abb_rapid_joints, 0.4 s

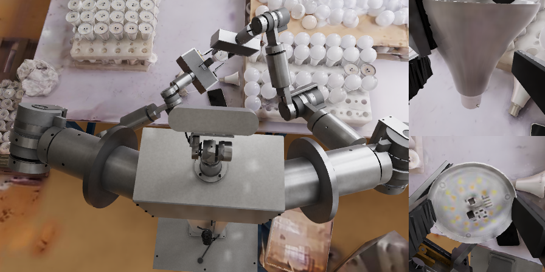R joints 151 -101 -97 -66 7 108 31, 527 -15 255, 23 37 -90, 6 -93 -37, 61. L joints 64 92 -39 -88 23 54 -14, 530 7 222, 76 -56 -34, -66 -64 -40, 69. Camera -249 4 1370, 35 2 -94, 6 -100 0
T_ROB_R: MoveAbsJ [150.6,-100.7,-96.6,-66.3,6.8,108.0,31.3], vmax, fine, tool0;
T_ROB_R: g_MoveTo 60.8;
T_ROB_L: MoveAbsJ [63.6,91.6,-39.5,-88.2,22.8,53.8,-13.9], vmax, fine, tool0;
T_ROB_L: g_MoveTo 69.3;

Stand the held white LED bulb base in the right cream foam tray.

T_ROB_R: MoveAbsJ [153.2,-96.6,-96.4,-64.7,8.5,113.2,24.4], vmax, fine, tool0;
T_ROB_R: g_MoveTo 55.6;
T_ROB_L: MoveAbsJ [71.1,86.4,-42.8,-101.7,25.0,58.5,-13.6], vmax, fine, tool0;
T_ROB_L: g_MoveTo 69.6;
